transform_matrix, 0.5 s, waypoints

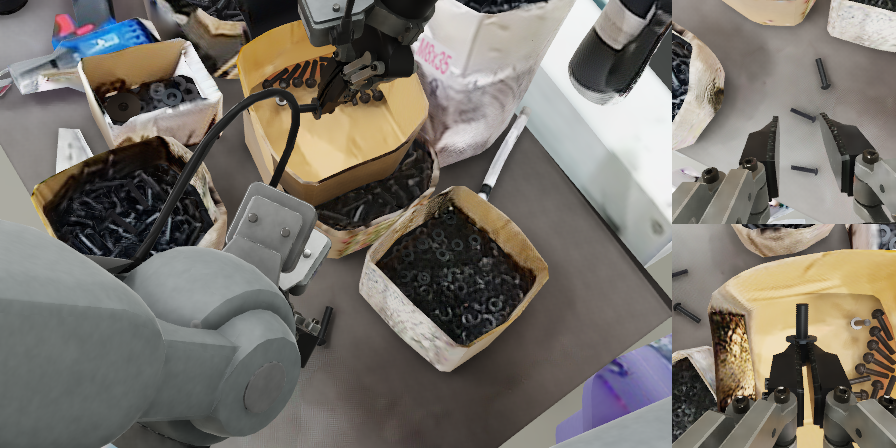R 451 -37 156, 2 34 -94, 100 -7 0, 7. L 291 74 133, 27 -25 -93, -75 -66 -4, 26. Camera 68 187 860, 35 -24 -90, -38 -92 10
right matrix: 0.063 0.998 0.019 0.451 0.937 -0.065 0.344 -0.037 0.345 -0.003 -0.939 0.156; gripper: 0.007
left matrix: 0.605 -0.749 0.270 0.291 -0.708 -0.661 -0.249 0.074 0.365 -0.040 -0.930 0.133; gripper: 0.026

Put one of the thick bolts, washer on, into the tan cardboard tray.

right matrix: 0.066 0.998 0.025 0.456 0.936 -0.071 0.344 -0.039 0.344 0.000 -0.939 0.105; gripper: 0.000
left matrix: 0.724 -0.630 0.282 0.283 -0.605 -0.776 -0.180 0.066 0.332 -0.040 -0.943 0.099; gripper: 0.025
